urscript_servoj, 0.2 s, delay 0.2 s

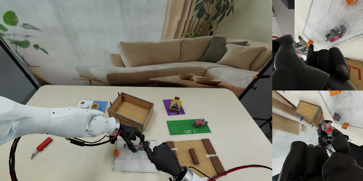R joints -76 -28 7 -113 -75 40 -37, 297 -66 132, 42 60 -68, -69 -28 -67, 42, tips -13 -127 196, -11 -177 194, -20 -127 109, -5 -129 101, 11 -125 93. L joints 12 -58 35 -87 -22 -16 -4, 319 -10 81, -74 -51 -43, 66 -44 -62, 46, tips -33 101 193, -30 159 187, -33 122 110, -15 126 104, -3 128 97. Camera 82 -11 704, 72 1 -70, 0 -100 -1
servoj([-1.3299, -0.4905, 0.1297, -1.9709, -1.3057, 0.7064, -0.6397]) # right
rq_move(144) # right
set_thumb([-0.013, -0.127, 0.196]) # right
set_index([-0.011, -0.177, 0.194]) # right
set_middle([-0.020, -0.127, 0.109]) # right
set_ring([-0.005, -0.129, 0.101]) # right
set_little([0.011, -0.125, 0.093]) # right
servoj([0.2065, -1.0061, 0.6172, -1.5197, -0.3802, -0.2837, -0.0716]) # left
rq_move(132) # left
set_thumb([-0.033, 0.101, 0.193]) # left
set_index([-0.030, 0.159, 0.187]) # left
set_middle([-0.033, 0.122, 0.110]) # left
set_ring([-0.015, 0.126, 0.104]) # left
set_little([-0.003, 0.128, 0.097]) # left

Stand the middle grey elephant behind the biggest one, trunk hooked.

servoj([-1.3119, -0.5541, 0.1306, -1.8991, -1.3148, 0.6879, -0.6375]) # right
rq_move(135) # right
set_little([0.011, -0.125, 0.092]) # right
rq_move(157) # left
set_index([-0.030, 0.160, 0.188]) # left
